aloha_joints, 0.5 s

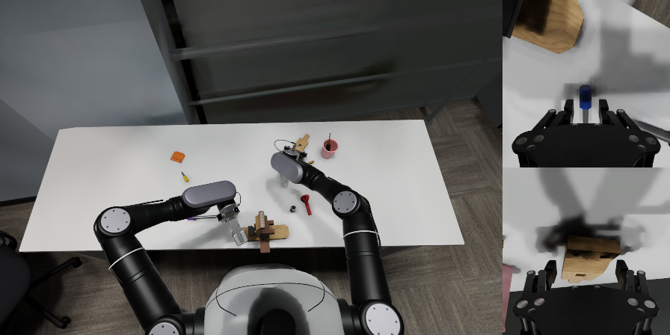R joints 83 5 -126 -42 -26 -1 47, 672 -179 25, 58 -28 -76, 44 90 0, 65. L joints -100 33 124 -103 0 2 -63, 369 129 50, 2 1 -100, -40 92 0, 27. Camera 59 29 1159, 43 0 -90, -5 -100 -2
[-1.737, 0.572, 2.156, -1.806, 0.001, 0.035, -1.091, 0.41, 1.442, 0.091, -2.197, -0.728, -0.451, -0.012, 0.823, 0.99]

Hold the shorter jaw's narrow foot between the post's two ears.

[-1.737, 0.572, 2.156, -1.806, 0.001, 0.035, -1.091, 0.43, 1.400, 0.062, -2.200, -0.640, -0.457, -0.039, 0.790, 0.39]
